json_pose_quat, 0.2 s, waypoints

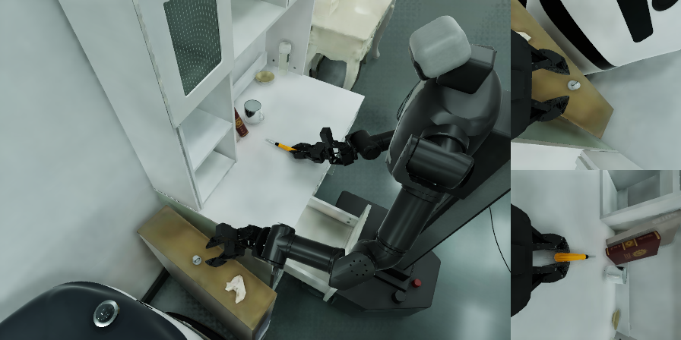R 447 -46 14, 90 -1 -44, -1 -100 0, 20. L 512 544 -9, 66 40 -64, 53 -85 1, 49. Camera 160 805 1118, 28 -50 -82, -87 -49 0
{"right": {"position": [0.447, -0.046, 0.014], "rotation": [0.001, 0.848, -0.003, 0.529], "gripper": 0.020}, "left": {"position": [0.512, 0.544, -0.009], "rotation": [0.114, -0.870, -0.250, -0.409], "gripper": 0.049}}

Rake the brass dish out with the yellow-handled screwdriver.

{"right": {"position": [0.445, -0.047, 0.028], "rotation": [0.002, 0.849, -0.003, 0.528], "gripper": 0.000}, "left": {"gripper": 0.050}}
